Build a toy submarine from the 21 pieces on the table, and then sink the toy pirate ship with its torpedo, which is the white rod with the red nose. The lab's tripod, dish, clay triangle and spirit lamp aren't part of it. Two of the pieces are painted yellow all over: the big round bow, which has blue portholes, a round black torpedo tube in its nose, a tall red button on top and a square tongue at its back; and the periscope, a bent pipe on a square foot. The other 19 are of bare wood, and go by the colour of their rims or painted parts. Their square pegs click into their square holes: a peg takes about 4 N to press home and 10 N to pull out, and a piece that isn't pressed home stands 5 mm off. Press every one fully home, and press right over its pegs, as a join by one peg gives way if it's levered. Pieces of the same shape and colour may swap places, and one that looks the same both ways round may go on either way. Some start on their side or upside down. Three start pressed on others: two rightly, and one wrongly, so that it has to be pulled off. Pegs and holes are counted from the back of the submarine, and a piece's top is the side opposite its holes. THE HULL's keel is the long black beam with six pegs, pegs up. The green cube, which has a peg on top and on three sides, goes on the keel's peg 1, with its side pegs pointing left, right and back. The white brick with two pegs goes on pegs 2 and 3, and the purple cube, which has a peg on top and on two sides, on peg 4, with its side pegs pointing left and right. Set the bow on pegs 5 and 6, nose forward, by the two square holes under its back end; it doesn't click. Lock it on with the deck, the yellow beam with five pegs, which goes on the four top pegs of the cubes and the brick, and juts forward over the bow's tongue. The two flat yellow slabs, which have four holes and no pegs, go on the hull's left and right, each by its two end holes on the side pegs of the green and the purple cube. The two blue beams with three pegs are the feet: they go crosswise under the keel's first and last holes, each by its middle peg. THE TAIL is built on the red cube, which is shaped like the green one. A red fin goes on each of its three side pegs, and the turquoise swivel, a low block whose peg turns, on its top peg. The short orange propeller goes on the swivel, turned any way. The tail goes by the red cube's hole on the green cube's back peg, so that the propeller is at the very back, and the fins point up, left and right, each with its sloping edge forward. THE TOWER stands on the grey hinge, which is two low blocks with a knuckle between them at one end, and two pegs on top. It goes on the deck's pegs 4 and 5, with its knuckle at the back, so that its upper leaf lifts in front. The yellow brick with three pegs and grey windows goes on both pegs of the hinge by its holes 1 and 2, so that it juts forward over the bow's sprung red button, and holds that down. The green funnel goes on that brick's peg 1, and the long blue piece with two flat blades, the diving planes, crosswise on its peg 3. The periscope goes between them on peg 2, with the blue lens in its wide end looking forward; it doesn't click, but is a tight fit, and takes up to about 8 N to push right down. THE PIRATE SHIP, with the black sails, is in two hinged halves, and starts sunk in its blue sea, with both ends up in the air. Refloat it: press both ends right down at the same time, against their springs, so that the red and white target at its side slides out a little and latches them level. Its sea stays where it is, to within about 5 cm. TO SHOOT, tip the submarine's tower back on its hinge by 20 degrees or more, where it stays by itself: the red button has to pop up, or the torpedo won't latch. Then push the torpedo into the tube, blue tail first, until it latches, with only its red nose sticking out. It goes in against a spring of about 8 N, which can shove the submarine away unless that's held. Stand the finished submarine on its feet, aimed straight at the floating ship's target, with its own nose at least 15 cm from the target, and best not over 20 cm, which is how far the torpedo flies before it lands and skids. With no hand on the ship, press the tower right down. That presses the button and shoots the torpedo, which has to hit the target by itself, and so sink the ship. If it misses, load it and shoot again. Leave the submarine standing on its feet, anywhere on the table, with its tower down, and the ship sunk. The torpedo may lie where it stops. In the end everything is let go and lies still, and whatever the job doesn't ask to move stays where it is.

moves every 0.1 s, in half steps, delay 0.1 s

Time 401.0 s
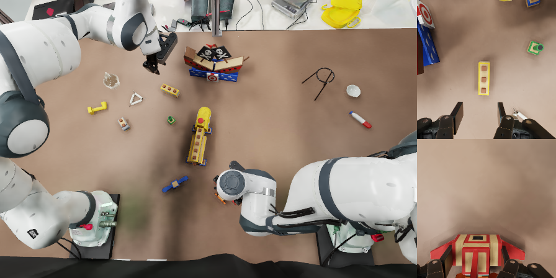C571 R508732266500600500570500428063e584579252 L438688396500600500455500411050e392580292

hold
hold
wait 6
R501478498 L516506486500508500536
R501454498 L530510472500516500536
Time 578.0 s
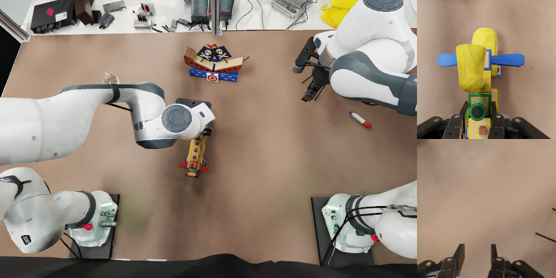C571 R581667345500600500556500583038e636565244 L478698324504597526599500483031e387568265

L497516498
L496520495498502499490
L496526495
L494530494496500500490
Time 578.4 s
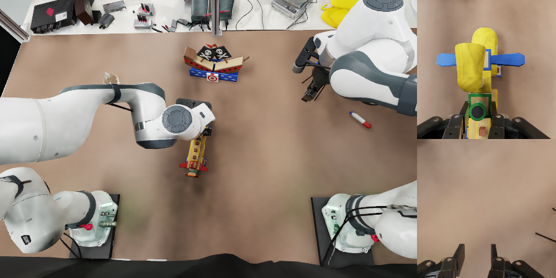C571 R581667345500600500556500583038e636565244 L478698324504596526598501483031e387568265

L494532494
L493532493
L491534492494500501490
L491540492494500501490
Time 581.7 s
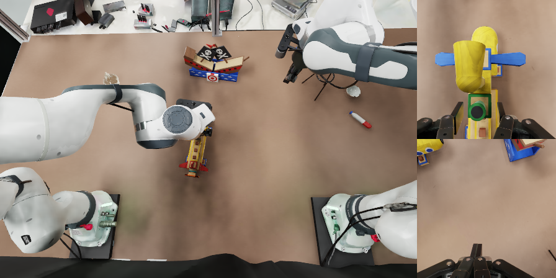C571 R567672365488599501545505589000e623566262 L478699324504596526598501483049e388569266

R383544658512470526500 L499456490
R384540659513470527500 L496410481
R386538660513472527500 L492370469
R390540657514474526500 L485328467499504502500
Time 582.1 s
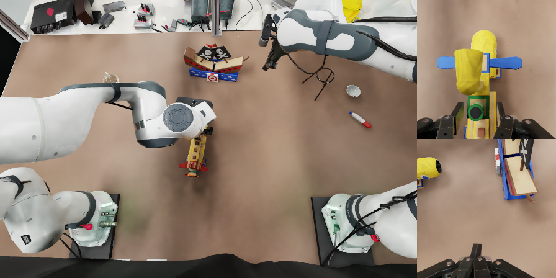C571 R548680388473596502528506596000e608577282 L479695325504596527599501484049e386568264

R389540655514476526500 L481306471500508500500
R397544638512480522500 L476338530503518499460
R404544624510484518500 L473384583504526498460
R426550593506490513500 L474454630504536498460
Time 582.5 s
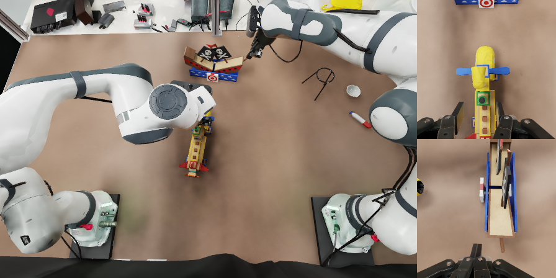C571 R534687408463593504515502599000e601592298 L478669326505595530598502479039e376565256

R444554569504494509500 L476508660504540500469
R464548541502496508500 L487538672508546498486
R476538523501498506500 L500552675513552499493
R485516512 L506552677516554501500
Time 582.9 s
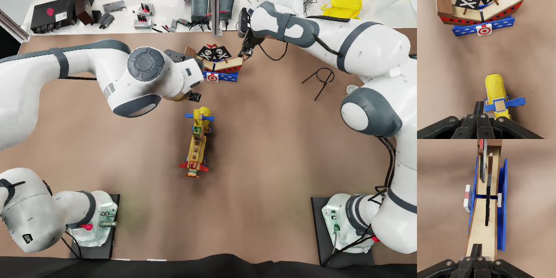C571 R527697418460592504512501599000e597605308 L473666350511593534592503460000e376566261

R487498509 L507548678518556502500
R488486507501500506500 L508540681521556501500
R490484505501500506500 L509536683523556501500
R491486504 L506536687525552502500
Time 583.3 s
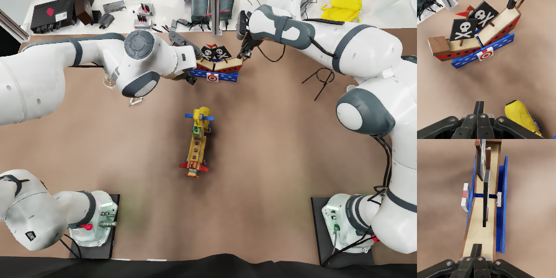C571 R526700419460592504512501599000e597608309 L471674377520590539577510437000e384570274

R492490502 L505536689525550502500
R494492501 L507536685525546502500
R496494500 L511536683523542501500
R497498501 L513538670520534499500
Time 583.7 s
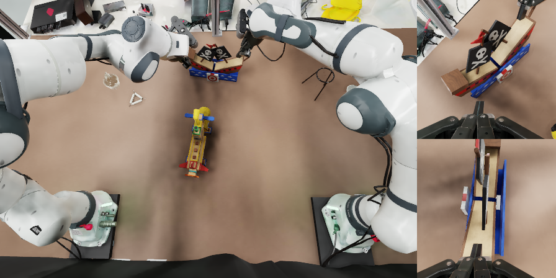C571 R526699419458591504512501599000e597608309 L469680404528586544558521422000e389578289

L516538657517528499500
L521546620514520497500
L522552588509514496500
L524550551506510494500
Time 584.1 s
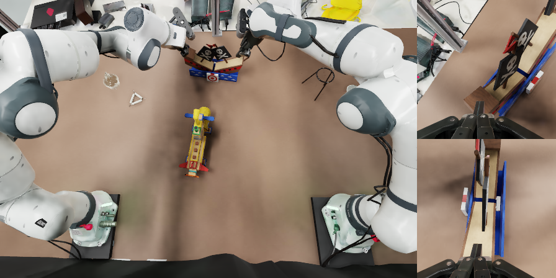C571 R525698419458591504512501599000e597608309 L467688425532583546548528417000e390589305

L523544527503508495500
L517522514503506495500
L513502509502504497500
L510490506
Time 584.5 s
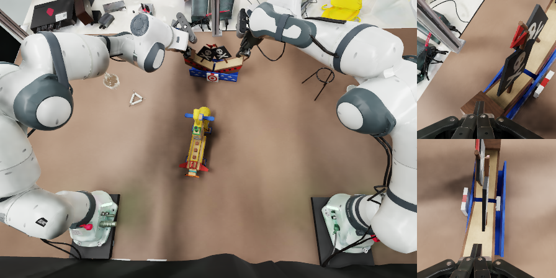C571 R525698419458591504512501599000e597608309 L469696429533582546546529416000e392596311

L508484505
L508486503
L507490500
L506492499
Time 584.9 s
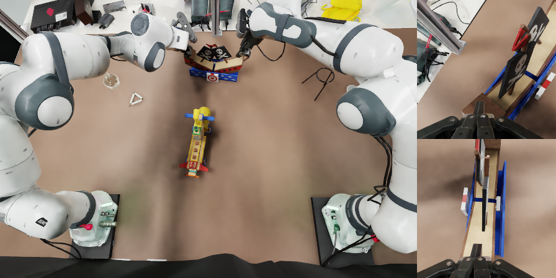C571 R525698419458591504512501599000e597608309 L470695430534582547546529416000e392597311

L503494499
hold
hold
hold
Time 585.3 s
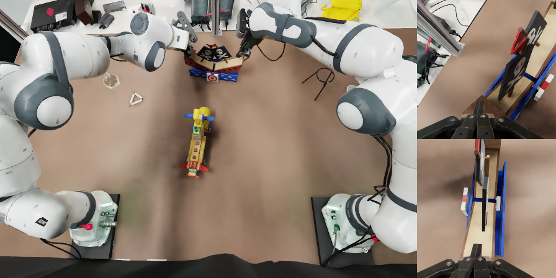C571 R525698419458591504512501599000e597608309 L470695430535581546545529415000e392597311

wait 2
R503506499 L499506502
R504514498 L498514503
R507520497 L498520503
R507524497 L498526503
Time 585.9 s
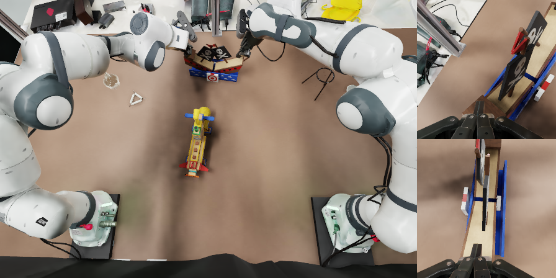C571 R525699419458591504511501599000e597608309 L470695430535581546545529415000e392597311

R507524500 L498530503
R507520500 L498530503
R504516500 L498526503
R503514502 L498522503
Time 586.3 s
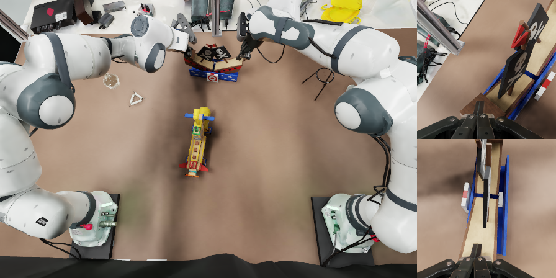C571 R526703418458591503511502599000e597609310 L470698430535581546545528415000e392598312

R502512501 L498520503
R502510501 L498518503
R503510499 L498516503
R504510500 L498516503
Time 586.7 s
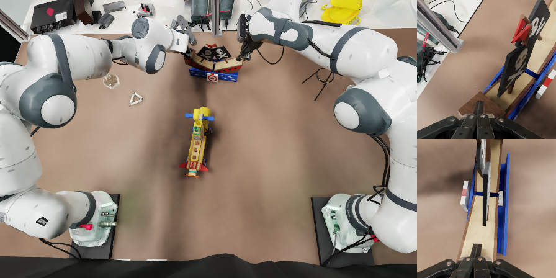C571 R526704419458591503511502599000e597610310 L469699430535581546545528415000e392599313

R507512500 L496516502
R508514498 L495518504
R511518498 L491518506
R513520499 L488518511
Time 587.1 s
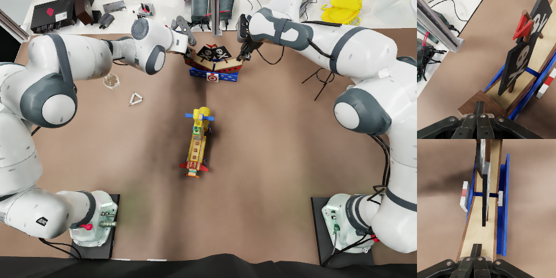C571 R526704419458591503511502599000e597610310 L469700431535581546545529416000e392599313

R514524497 L489518510
R514526497 L490518508
R514526497 L488522507
R514528497 L487526506
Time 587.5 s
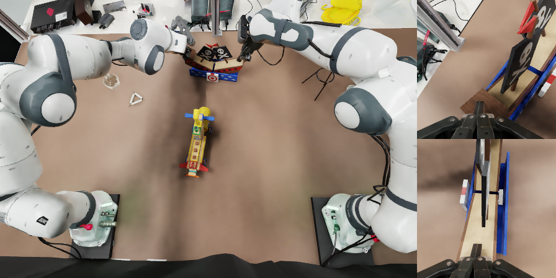C571 R527705419458591503511502599000e597610310 L468701431535581546545529416000e391600314

R514528497 L487530506
R514528497 L485530505
R514528497 L485532505
R511528498 L486532503
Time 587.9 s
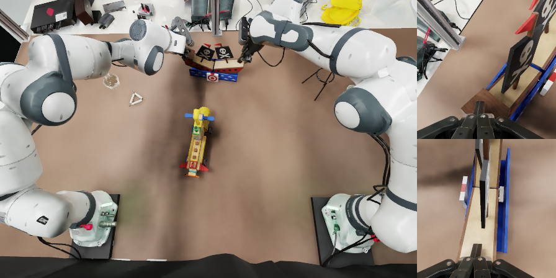C571 R528708418458591503511502599000e597610311 L467702432535581547545529416000e390600314

R511528498 L489532502
R511528498 L489532502
R509528496 L490534501
R508528498 L490534501
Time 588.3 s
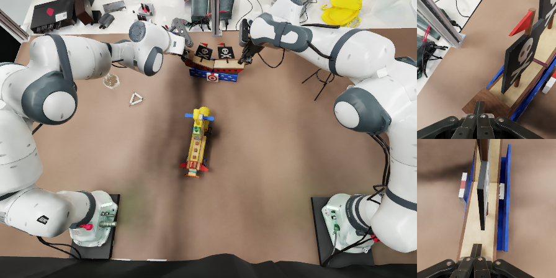C571 R529710418458591503511502599000e598611311 L465704432535581547546529416000e390601315

R508528498 L491534499
R508528498 L491534499
R507528497 L494534498
R506526499 L494534498
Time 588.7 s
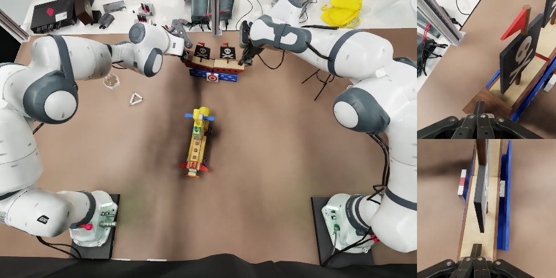C571 R529712418458591503511502599000e598612311 L464706433535581547546529416000e390602316

R507528497 L495538497
R505530496 L496540495
R505532496 L497542493
R506534494 L498544492
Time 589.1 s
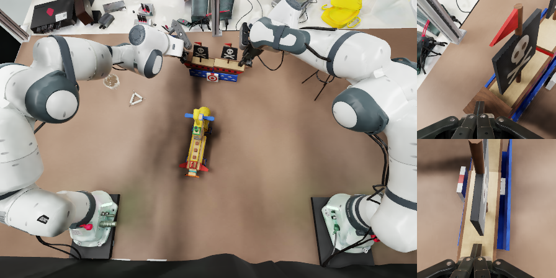C571 R529714418458591503511502599000e597612312 L464708433535581547546529416000e390603316

R505532496 L501538491
R506538494 L502538489498502503500
R506544494502502497500 L502538489
R506546494 L502534489
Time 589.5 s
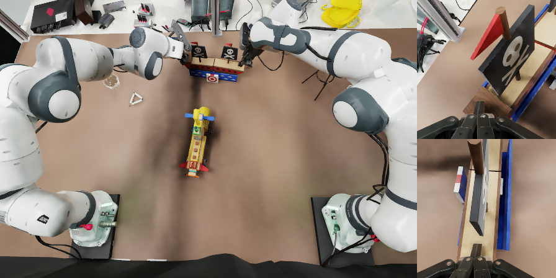C571 R529714418457590503511502599000e598613312 L463710433535581547546529416000e390604317

R507552493 L502538489
R505558492 L502540489495502504500
R505558492 L500542488495502504500
R505558492 L500542488495502504500
R505558492 L500542488495502504500
R507558493 L500542488495502504500
R507558493 L500542488495502504500
R505558492 L500542488495502504500
R505558492 L503542488495502504500
R507558493 L500542488495502504500
R505558492 L500542488495502504500
R505558492 L500542488495502504500
R507558493 L500542488495502504500
R507558493 L501542487495502504500
R505558492 L500542488495502504500
R506544494 L504528490498502503500
R505532496 L504516493
R505518496 L503502495501502503500
R504506498504502498500 L505490496
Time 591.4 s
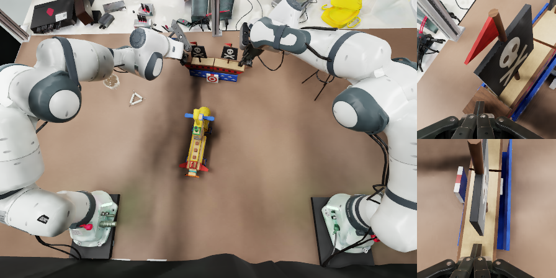C571 R529714418457590503511502599000e598613312 L463711433535581547546529416000e390605317

R504498498 L507484497
R504492498 L508482495
R506482499 L504480493
R507474497 L501478491
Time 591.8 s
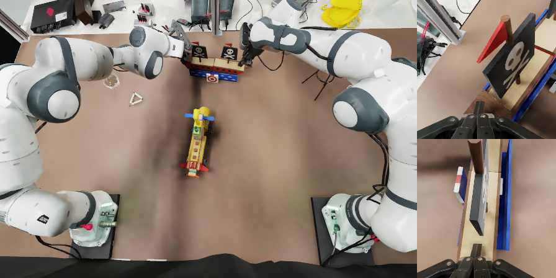C571 R529714418457590503511502599000e598612312 L464708433536580548546529416000e390604317

R507462497 L501468491
R509454494 L502462489
R507450493 L508460484
R506446490 L511462479
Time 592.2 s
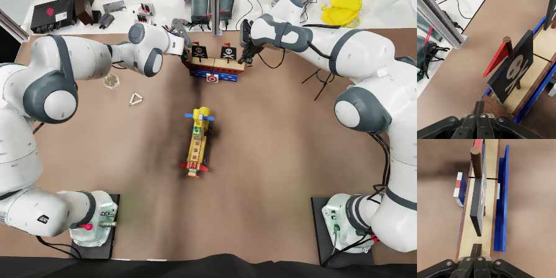C571 R529710419456590504511501599000e598611311 L465704434537580548546530416000e389602316

R509460487 L508476479
R511474486499502494500 L503490481497498505500
R513488487497504493500 L497502482495498504500
R514496485497504493500 L494508484495498504500
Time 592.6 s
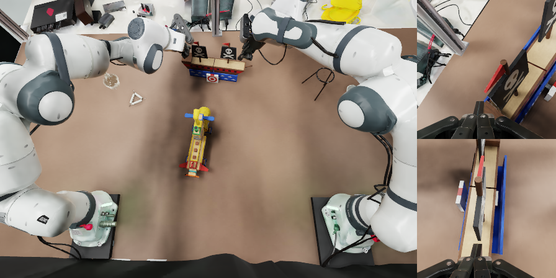C571 R528704420455589505510499599000e598609310 L468699433537579548545530416000e389600314

R514496485497504493500 L491508485495498504500
R515496488497504493500 L491508485495498504500
R515496488497502493500 L493506486
R512496489 L493504488
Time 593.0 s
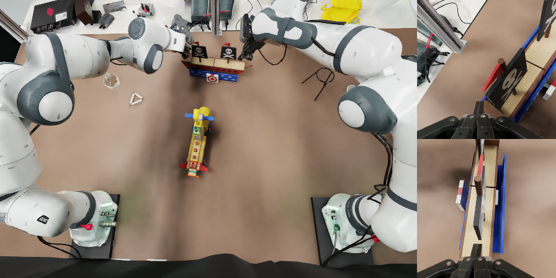C571 R528704419456590505511500599000e599608310 L468700432537580547545529416000e389600314

R508496491 L493500493
R506496494 L493498496
L494498498
L494498501
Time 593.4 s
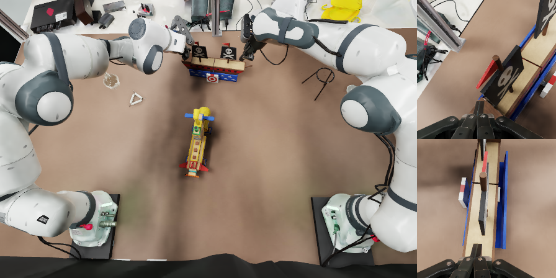C571 R530703418458590504512501599000e599607309 L467700431536581546545529415000e389599314

R499504502 L496500502
R496504502
R496502502
R496502502
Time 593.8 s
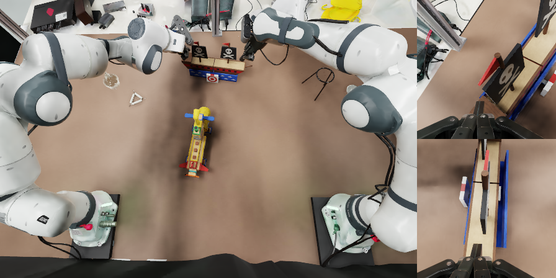C571 R530703418458591504512501599000e599606309 L466700431535581547545529416000e389598313

R498502503
R498502503
R500502504
R500502504
R500502504
R498502503
R498502503
R498502503
R498502503
R508484503 L491482499
R519466500 L480464494
R545428493 L457426482
R566394485 L438394467
R605386455498502499540 L448400417493526519540
R634394424495506497540 L468418372486552536540
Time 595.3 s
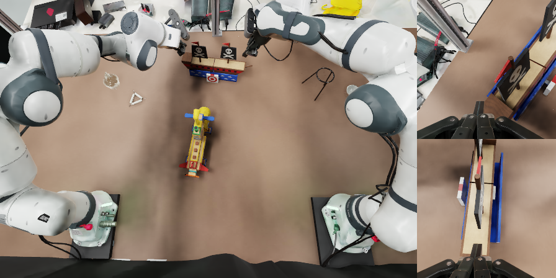C571 R534696420458591506513499599000e601602307 L462691431535581547546529416001e386593310

R657432389492508495540 L498454351481572545540
R663466364488510492538 L518482353478582545539
R661496349489512491526 L529506369477588540525
R656514345490514489513 L535520389476592534513
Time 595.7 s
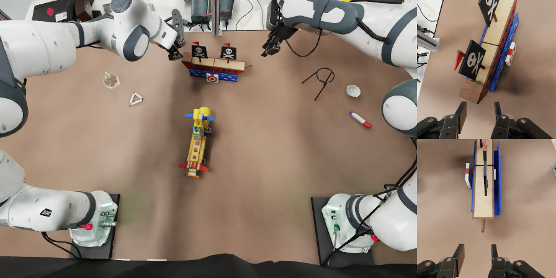C571 R552686413461592506518502598039e608589299 L460683414529591530515527405041e380583302

R652520348493516488500 L538520408474594526500
R650520351493518488500 L542516423473594521500
R650518354494522487500 L548514433468596513500
R648514357493524486500 L554516437465596506500
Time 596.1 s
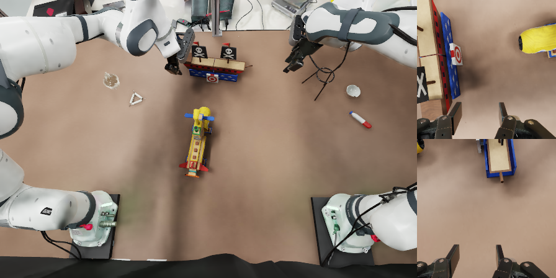C571 R578690392469595502528507596052e617576284 L463686393516599502461509408054e381584302

R647512359494526487500 L559518438462596500500
R643512361494528487500 L561520437458594495500
R642512363497528486500 L566522433455592488500
R641512365497528486500 L569522430453592484500
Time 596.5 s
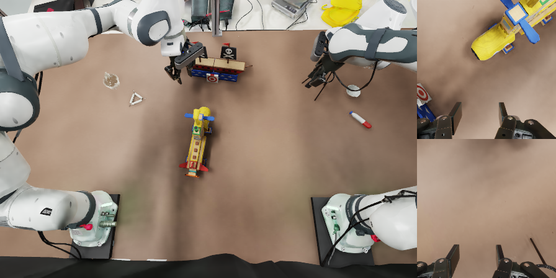C571 R598693377476597501540509591052e624570273 L466688382507598481427492432054e383590308

R641514369499528487500 L572522425450588478500
R642514375499528487500 L571522422448586474500
R648520391500526488500 L569522421450576470500
R651524402500526488500 L567522424451568469500
